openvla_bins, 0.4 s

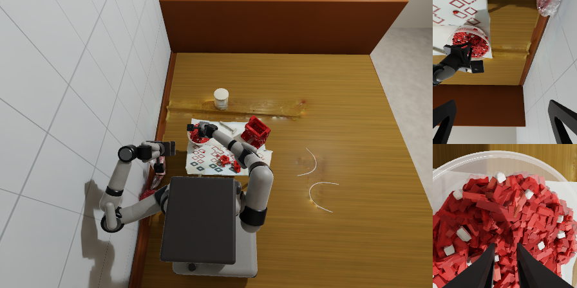R -104 -71 1461, -32 21 92, 4 -97 23, 21. L -256 13 1082, 3 -11 99, -100 -1 3, 89. Camera 1315, -2 -46 -89

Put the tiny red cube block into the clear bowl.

128 126 124 128 128 128 61 128 128 128 128 128 128 253
